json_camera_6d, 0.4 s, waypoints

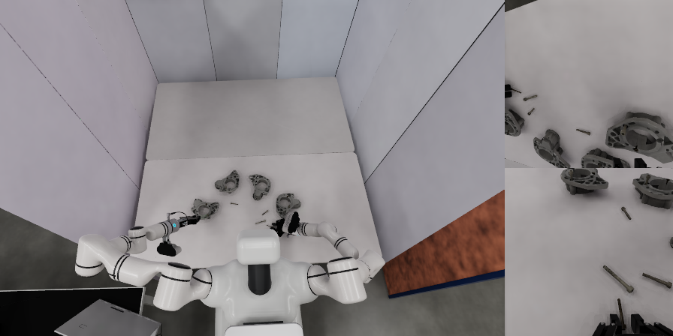R 104 290 1404, -64 10 76, 38 -82 43, 18. L -256 227 1297, 47 -7 88, -88 -1 47, 19. Camera 1386, -1 -48 -88
{"right": {"position": [0.104, 0.290, 1.404], "rotation": [-0.665, -0.569, -0.484, 0.384, -0.816, 0.432], "gripper": 0.018}, "left": {"position": [-0.256, 0.227, 1.297], "rotation": [0.025, 0.998, 0.066, -0.883, -0.008, 0.469], "gripper": 0.019}}

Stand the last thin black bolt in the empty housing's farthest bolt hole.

{"right": {"position": [0.102, 0.293, 1.407], "rotation": [-0.659, -0.579, -0.480, 0.387, -0.809, 0.443], "gripper": 0.012}, "left": {"position": [-0.256, 0.227, 1.297], "rotation": [0.025, 0.998, 0.065, -0.884, -0.008, 0.468], "gripper": 0.020}}
